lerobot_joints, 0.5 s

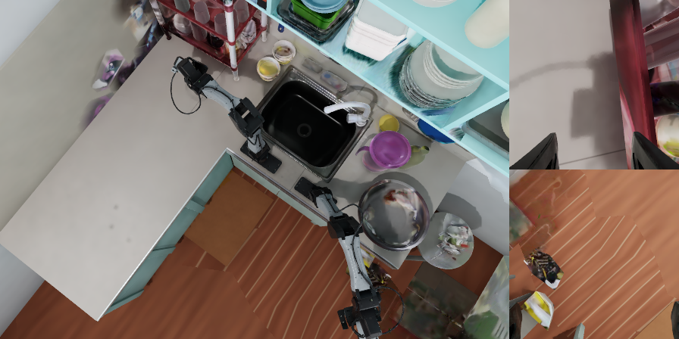R joints -132 121 123 -62 0 0, -344 -541 194, -32 -36 -88, -74 67 0, 98. L joints 82 100 76 -25 21 -25, 126 608 161, 45 56 -69, 85 -2 53, 49. Camera -307 -30 1656, 14 10 -98, 58 -81 0
{"right_j1.pos": -132.0, "right_j2.pos": 121.2, "right_j3.pos": 122.7, "right_j4.pos": -62.5, "right_j5.pos": -0.2, "right_j6.pos": 0.3, "right_grip.pos": 100, "left_j1.pos": 81.7, "left_j2.pos": 99.6, "left_j3.pos": 76.2, "left_j4.pos": -24.7, "left_j5.pos": 21.3, "left_j6.pos": -25.3, "left_grip.pos": 50}

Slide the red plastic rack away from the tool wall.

{"right_j1.pos": -132.0, "right_j2.pos": 121.2, "right_j3.pos": 122.7, "right_j4.pos": -62.5, "right_j5.pos": -0.2, "right_j6.pos": 0.3, "right_grip.pos": 100, "left_j1.pos": 79.1, "left_j2.pos": 109.0, "left_j3.pos": 83.7, "left_j4.pos": -22.3, "left_j5.pos": 26.1, "left_j6.pos": -36.9, "left_grip.pos": 48}
